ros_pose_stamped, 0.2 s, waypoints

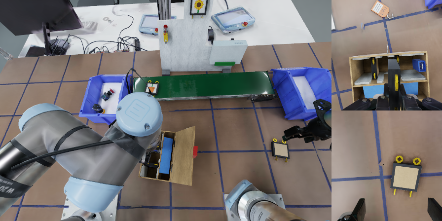R 331 -529 149, -10 9 -99, -8 -99 -9, 87. L 292 61 276, 3 10 -99, 98 -21 1, 17. Camera 183 -26 814, 41 5 -91, -1 -100 -6
right_pose: {position: {x: 0.3310, y: -0.5289, z: 0.1489}, orientation: {x: -0.997, y: 0.038, z: 0.051, w: 0.046}}
right_gripper: {position: 0.0869}
left_pose: {position: {x: 0.2924, y: 0.0614, z: 0.2758}, orientation: {x: -0.778, y: -0.626, z: -0.042, w: 0.029}}
left_gripper: {position: 0.0166}

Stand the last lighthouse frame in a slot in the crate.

right_pose: {position: {x: 0.3140, y: -0.5526, z: 0.1067}, orientation: {x: -0.991, y: 0.103, z: 0.087, w: 0.008}}
right_gripper: {position: 0.0875}
left_pose: {position: {x: 0.2796, y: 0.0687, z: 0.2290}, orientation: {x: -0.754, y: -0.653, z: -0.047, w: 0.040}}
left_gripper: {position: 0.0043}
